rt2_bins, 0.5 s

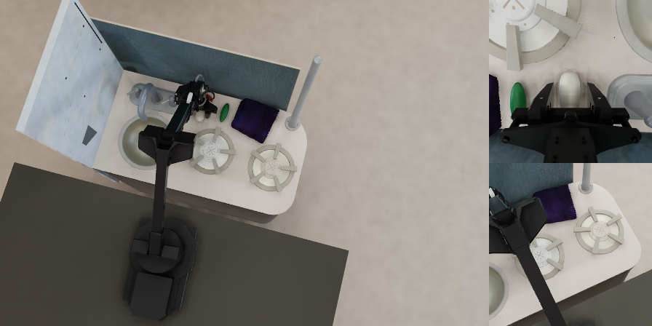R 383 3 22, -6 0 -100, 3 100 0, 40. Camera 39 -179 1296, 17 3 -98, 19 -98 1

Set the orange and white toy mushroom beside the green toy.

0 128 128 159 128 128 128 71
